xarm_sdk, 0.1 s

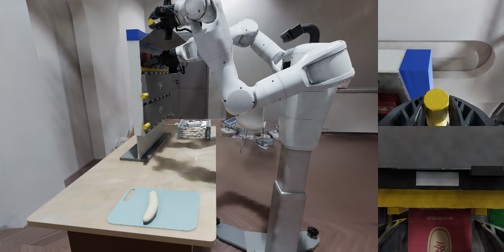R 698 -73 492, 97 0 -26, 0 100 0, 66. L 610 90 636, 87 -50 -1, 1 0 100, 20. Camera 317 903 447, 17 -95 -27, -98 -17 0
right.set_servo_cartesian([698.1, -73.0, 492.2, -179.6, 75.1, -179.4])
right.set_gripper_position(632)
left.set_servo_cartesian([609.7, 90.3, 636.2, 90.3, 0.0, 60.1])
left.set_gripper_position(192)

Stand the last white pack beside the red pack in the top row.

right.set_servo_cartesian([669.0, -77.0, 491.7, -179.0, 73.7, -178.3])
right.set_gripper_position(633)
left.set_servo_cartesian([609.6, 90.3, 636.0, 90.3, 0.1, 60.1])
left.set_gripper_position(151)
